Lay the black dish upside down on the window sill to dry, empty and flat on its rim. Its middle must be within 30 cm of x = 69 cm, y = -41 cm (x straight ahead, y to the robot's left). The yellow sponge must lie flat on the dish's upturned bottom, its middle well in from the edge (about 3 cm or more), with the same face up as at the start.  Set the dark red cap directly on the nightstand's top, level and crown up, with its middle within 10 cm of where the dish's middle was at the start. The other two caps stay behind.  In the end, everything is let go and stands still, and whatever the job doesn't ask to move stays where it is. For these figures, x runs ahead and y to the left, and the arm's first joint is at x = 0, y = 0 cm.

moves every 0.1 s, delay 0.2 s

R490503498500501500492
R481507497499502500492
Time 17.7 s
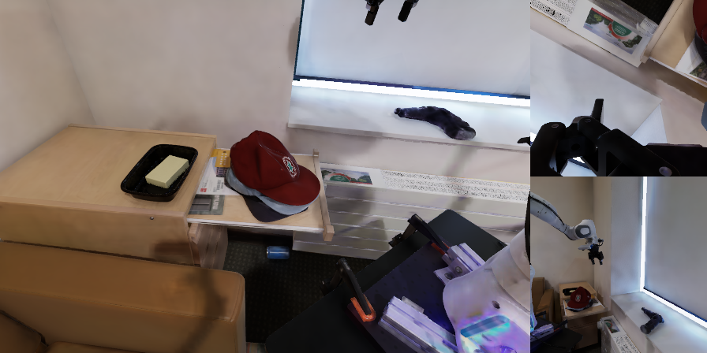C539 R569524420499598522407507465089e598436292

R460514494498505501494
R443520491498507501500
R427526489498509501500
R419529489497511501500
R416531490497512502500
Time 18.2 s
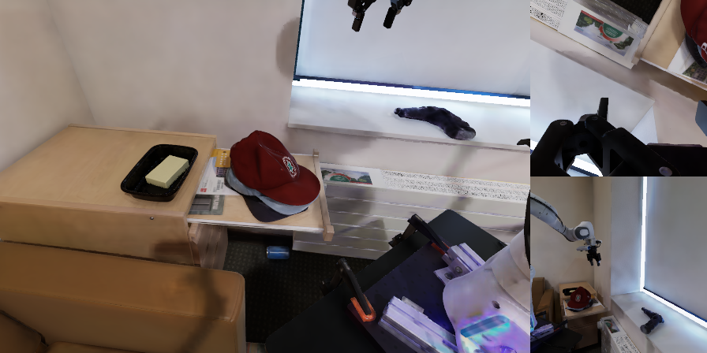C539 R556528417500598520405507469082e596436294

R416531492497513502500
R416531494497513502500
R416532495496513502500
R416533496496514502500
R416534496496514502500
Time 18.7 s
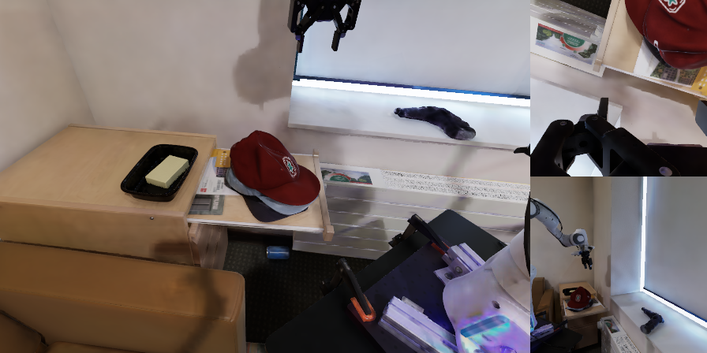C539 R526540411501599516402504482082e586438304

R415536497496514502500
R415537497496514502500
R416539497496515501500
R416541498496515501500
R418543498496516501500
